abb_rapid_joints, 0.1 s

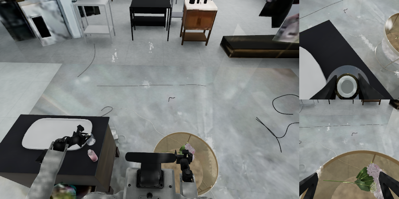R joints 32 -3 -2 127 -4 -25 1, 442 -231 290, 94 2 -35, 2 -100 -2, 89. L joints -33 56 33 -114 39 38 41, 474 465 430, 65 -46 -61, -57 -82 1, 30. Camera -64 -2 1464, 66 2 -75, 4 -100 0
T_ROB_R: MoveAbsJ [31.9,-2.6,-2.0,126.7,-3.9,-25.5,0.6], vmax, fine, tool0;
T_ROB_R: g_MoveTo 89.2;
T_ROB_L: MoveAbsJ [-33.4,56.1,33.2,-114.0,39.1,37.5,41.1], vmax, fine, tool0;
T_ROB_L: g_MoveTo 29.8;

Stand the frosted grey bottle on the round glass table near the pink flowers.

T_ROB_R: MoveAbsJ [32.0,-2.6,-2.2,126.5,-4.0,-25.1,0.7], vmax, fine, tool0;
T_ROB_L: MoveAbsJ [-33.5,56.2,33.9,-114.7,39.1,37.3,40.7], vmax, fine, tool0;
T_ROB_L: g_MoveTo 0.0;
